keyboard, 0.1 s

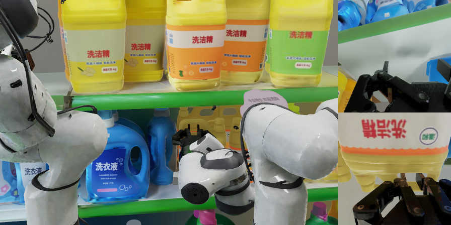R 78 427 1275, 4 -17 99, -100 -1 3, 25. L -452 253 1187, 1 89 45, -100 -2 6, 87. Camera 638, 0 28 96, 100 0 0

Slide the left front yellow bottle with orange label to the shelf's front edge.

R> d2 s2 z14
